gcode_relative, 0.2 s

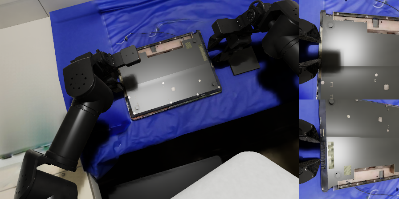R 523 -263 31, 4 39 -92, 100 2 5, 38. L 516 80 32, 6 -27 -96, -100 -4 -5, 38. Camera 183 66 1020, 23 -7 -97, -28 -96 0

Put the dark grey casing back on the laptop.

T1 G91 G1 X0.8 Y-2.2 Z-0.1 A-0.1 B-0.1 C0.2 S37.0
T2 G91 G1 X0.6 Y2.1 Z-0.7 A0.2 B0.2 C-0.1 S37.1
